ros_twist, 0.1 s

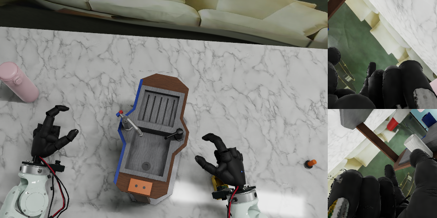R 400 -120 173, 28 94 17, -96 29 0, 44, tips 5 -123 192, 6 -174 190, -10 -138 116, 10 -132 107, 20 -121 92. L 455 269 145, 51 -85 13, 86 51 -4, 61, tips -21 118 196, -16 192 201, -10 135 108, 3 134 100, 19 124 92. Camera 168 -31 1122, 34 3 -94, 8 -100 0

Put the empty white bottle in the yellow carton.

right_twist: {linear: {x: 0.000, y: 0.000, z: 0.000}, angular: {x: 0.00, y: 0.00, z: 0.00}}
right_gripper: {position: 0.045}
right_thumb: {thumb_x: 0.000, thumb_y: 0.000, thumb_z: 0.000}
right_index: {index_x: 0.000, index_y: 0.000, index_z: 0.000}
right_middle: {middle_x: 0.000, middle_y: 0.000, middle_z: 0.000}
right_ring: {ring_x: 0.000, ring_y: 0.000, ring_z: 0.000}
right_little: {little_x: 0.000, little_y: 0.000, little_z: 0.000}
left_twist: {linear: {x: -0.024, y: -0.126, z: 0.040}, angular: {x: -0.09, y: -0.08, z: -0.48}}
left_gripper: {position: 0.053}
left_thumb: {thumb_x: 0.025, thumb_y: 0.022, thumb_z: -0.002}
left_index: {index_x: 0.023, index_y: -0.024, index_z: -0.003}
left_middle: {middle_x: 0.000, middle_y: 0.000, middle_z: 0.000}
left_ring: {ring_x: 0.000, ring_y: 0.000, ring_z: 0.000}
left_little: {little_x: 0.000, little_y: 0.000, little_z: 0.000}
